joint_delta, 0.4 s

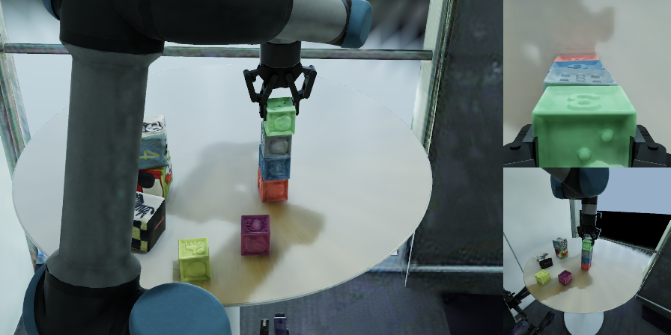R joints -204 -71 95 -115 -90 -33, 600 -119 200, 0 0 -100, 16 -99 0, 45. Camera -562 -97 873, 82 2 -57, 3 -100 0

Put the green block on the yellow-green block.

R499492487528502499460
